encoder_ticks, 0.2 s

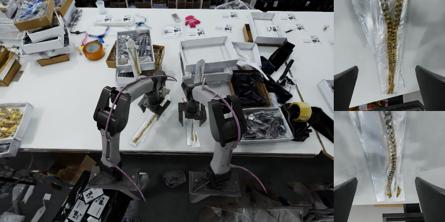R joints 19 108 71 -53 2 18, 280 -123 27, 1 -2 -100, 4 -100 3, 86. L joints -24 114 85 -58 1 5, 317 88 46, 3 -3 -100, -50 -87 1, 87. Camera -153 -22 878, 51 3 -86, 5 -100 0
2269,3278,2858,1443,2065,2248,86,1770,3348,3017,1385,2056,2109,87

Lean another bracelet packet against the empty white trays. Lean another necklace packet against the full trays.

2262,3295,2847,1459,2049,2235,87,1760,3380,2976,1415,2046,2099,87
